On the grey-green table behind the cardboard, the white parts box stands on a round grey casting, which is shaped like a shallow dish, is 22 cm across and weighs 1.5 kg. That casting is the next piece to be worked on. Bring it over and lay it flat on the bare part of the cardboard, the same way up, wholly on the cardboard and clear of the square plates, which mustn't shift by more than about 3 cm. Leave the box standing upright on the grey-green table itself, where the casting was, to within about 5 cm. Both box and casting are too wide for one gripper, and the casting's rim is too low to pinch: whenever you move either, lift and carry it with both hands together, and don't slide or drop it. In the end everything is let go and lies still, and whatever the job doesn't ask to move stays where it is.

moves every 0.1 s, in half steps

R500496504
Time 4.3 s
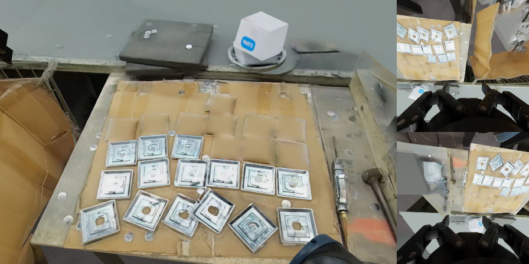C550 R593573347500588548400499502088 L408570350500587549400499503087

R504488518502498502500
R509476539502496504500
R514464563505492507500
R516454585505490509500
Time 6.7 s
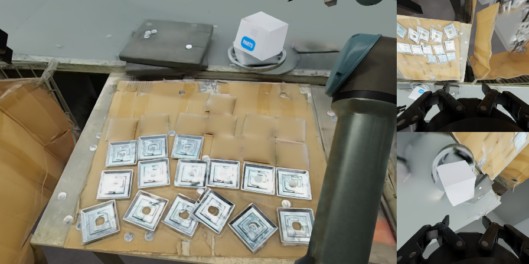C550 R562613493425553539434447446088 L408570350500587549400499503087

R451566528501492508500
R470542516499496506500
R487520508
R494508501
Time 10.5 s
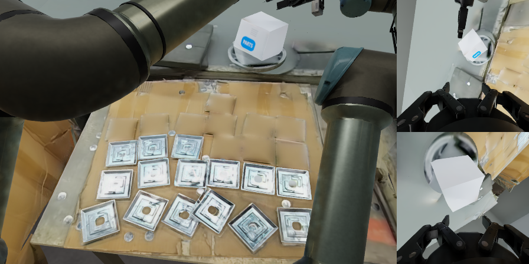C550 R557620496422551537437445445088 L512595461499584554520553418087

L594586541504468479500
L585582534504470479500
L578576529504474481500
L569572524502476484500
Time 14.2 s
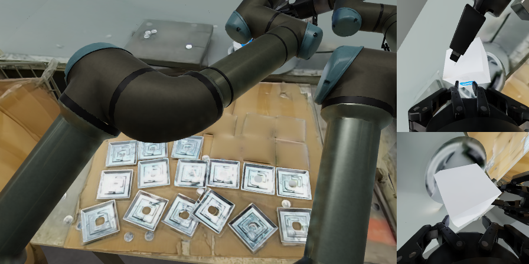C550 R555634494422551537438444445088 L541637474499582557555548431041

R496492497 L504502503
R496492497 L504502503
R498490496 L504502503
R498490496 L504502503
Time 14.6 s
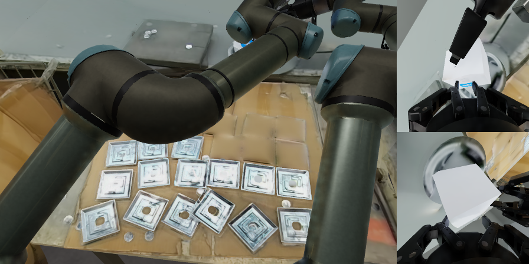C550 R555634494422551537438444445088 L542637474499582557555548431041

R498492496 L504502503
R496492497 L504502503
R496492497 L504502503
R496492497 L504502503
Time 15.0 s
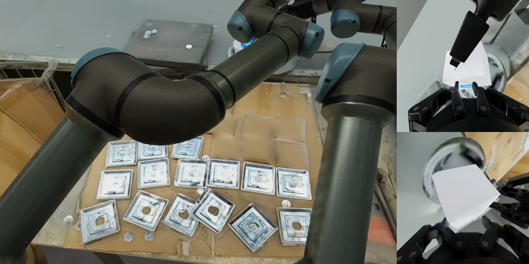C550 R554634493422551537438444445088 L542637475499582557555548431041

R496492497 L504502503
R496492497 L504502503
R494492497 L504500502
R494490497
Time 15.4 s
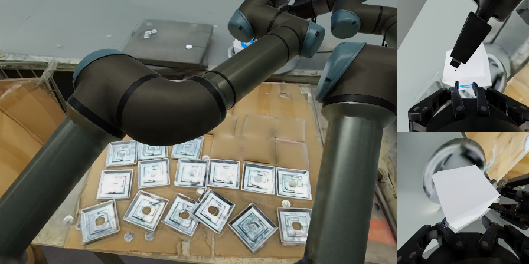C550 R554634493423551538437445445088 L543637475499582557555548431041

R494490497
R494492497
R494492499 L504502502
R492490499 L504502502
R492490499 L504500502
R492492499 L504502503
R500500500 L500500500
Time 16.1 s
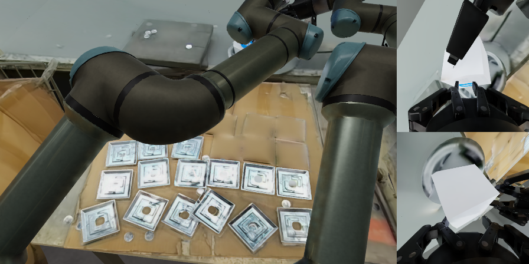C550 R555634493423551538437445445088 L542638475498583556554548431041

R500500500 L500500500500500500500
R496496500 L491506489
R507496505 L493494491
R509492509 L493494491
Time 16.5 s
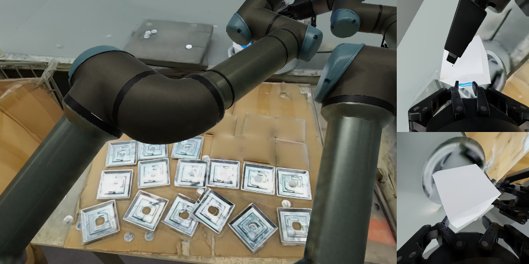C550 R554634494422551537438445445088 L541639473498583556554548431041

R509494507 L495492495
L500492502
L500494500
L500494500
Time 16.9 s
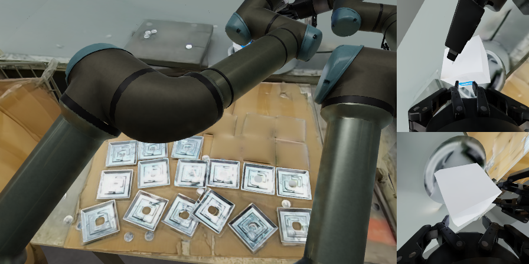C550 R555634494422551537438445445088 L541639473498583556554548431041

hold
L502496502
hold
hold
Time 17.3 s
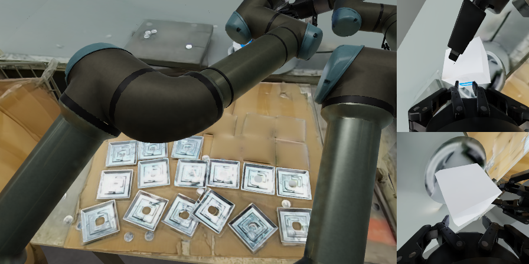C550 R555634494422551537438445445088 L541637473498583556554548431041

L498506498
L500506498
hold
hold
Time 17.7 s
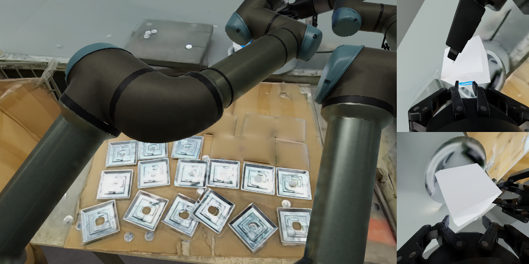C550 R555634494422551537437445445088 L541638473498583556554548431041

hold
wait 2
R498498498 L500498502
R498496498 L502498504
R496496498500502500500 L502498504502502498500
